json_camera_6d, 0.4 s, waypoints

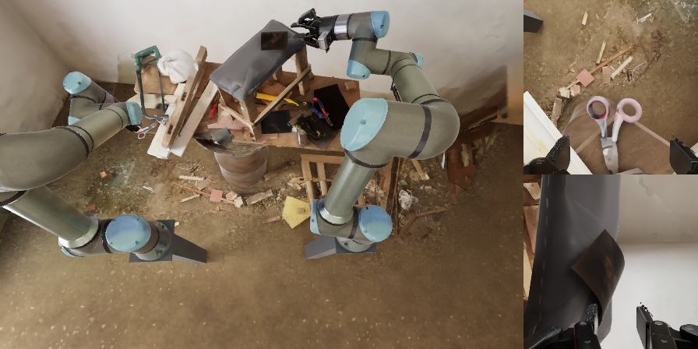R 128 -537 994, -78 -26 57, -38 -53 -76, 38. L -565 -227 1165, 13 23 97, -62 -74 25, 88. Camera 1092, 1 -36 -93
{"right": {"position": [0.128, -0.537, 0.994], "rotation": [-0.501, 0.806, -0.315, -0.380, -0.532, -0.757], "gripper": 0.038}, "left": {"position": [-0.565, -0.227, 1.165], "rotation": [-0.774, 0.632, -0.046, -0.620, -0.742, 0.255], "gripper": 0.088}}

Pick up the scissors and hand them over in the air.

{"right": {"position": [0.128, -0.537, 0.994], "rotation": [-0.501, 0.806, -0.315, -0.380, -0.532, -0.757], "gripper": 0.038}, "left": {"position": [-0.573, -0.206, 1.201], "rotation": [-0.819, 0.573, -0.019, -0.553, -0.780, 0.292], "gripper": 0.088}}
